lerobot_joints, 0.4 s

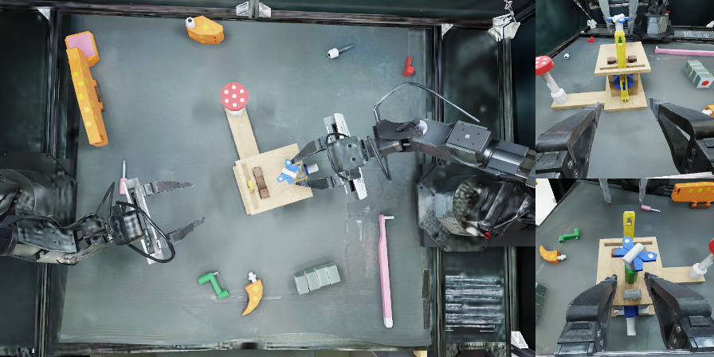R joints -30 -12 50 89 38 -115, 60 -86 161, -26 83 -50, 96 29 -1, 32. L joints -24 -6 65 -53 -56 26, 0 106 137, 30 -92 -26, -95 -31 -3, 59. Camera 10 10 846, 5 -6 -100, 1 -100 6
{"right_j1.pos": -29.5, "right_j2.pos": -12.0, "right_j3.pos": 49.7, "right_j4.pos": 88.9, "right_j5.pos": 38.3, "right_j6.pos": -114.8, "right_grip.pos": 50, "left_j1.pos": -23.6, "left_j2.pos": -5.7, "left_j3.pos": 65.3, "left_j4.pos": -53.0, "left_j5.pos": -55.8, "left_j6.pos": 25.8, "left_grip.pos": 94}

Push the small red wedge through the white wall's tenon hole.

{"right_j1.pos": -32.7, "right_j2.pos": -15.0, "right_j3.pos": 50.9, "right_j4.pos": 85.4, "right_j5.pos": 40.6, "right_j6.pos": -112.2, "right_grip.pos": 51, "left_j1.pos": -23.6, "left_j2.pos": -5.7, "left_j3.pos": 65.3, "left_j4.pos": -53.0, "left_j5.pos": -55.8, "left_j6.pos": 25.8, "left_grip.pos": 95}
